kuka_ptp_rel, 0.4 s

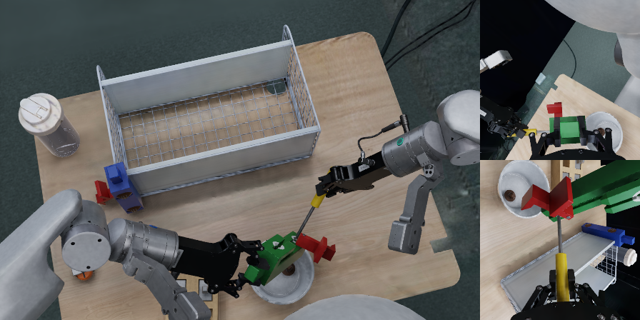R joints 99 72 -117 -116 -15 -38 31, 326 -130 269, 4 63 -77, 15 76 63, 15. L joints -70 65 86 -120 -29 -26 -54, 218 26 343, -33 -81 -49, -59 58 -56, 22. Camera 110 77 1217, 30 -8 -95, -25 -97 0

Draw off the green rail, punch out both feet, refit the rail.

R: PTP_REL {A1 -1.47, A2 -0.42, A3 -0.62, A4 -2.14, A5 -1.77, A6 3.04, A7 -1.11}
R: GRIP(0.0)
L: PTP_REL {A1 -0.02, A2 -0.03, A3 0.02, A4 -0.06, A5 -0.01, A6 0.08, A7 -0.03}
L: GRIP(0.0)
